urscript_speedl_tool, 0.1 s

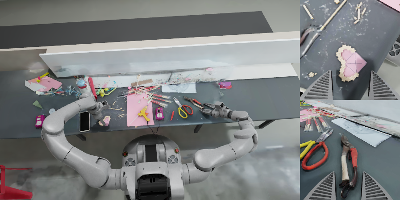R 408 1341 650, -59 60 54, 67 0 74, 57. L -396 1297 527, 0 100 0, 52 0 -85, 79. Camera 1358, -2 88 47, 100 2 0

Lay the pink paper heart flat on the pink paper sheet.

speedl(in_tool([0.046, -0.002, -0.052, -0.01, 0.00, 0.02]), a=5) # right
rq_move(132) # right
speedl(in_tool([0.000, 0.000, 0.000, 0.00, 0.00, 0.00]), a=5) # left
rq_move(86) # left
